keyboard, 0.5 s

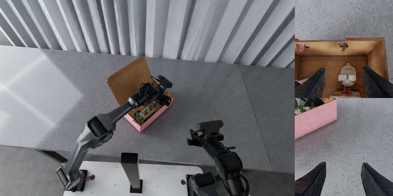R 239 660 274, -13 65 75, 99 1 16, 46. L 102 744 512, 33 82 47, 72 11 -69, 50. Camera 834, 2 83 56, 100 -3 0

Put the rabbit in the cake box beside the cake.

R> x1 L> d26 r18 w1 e2 l8 z15
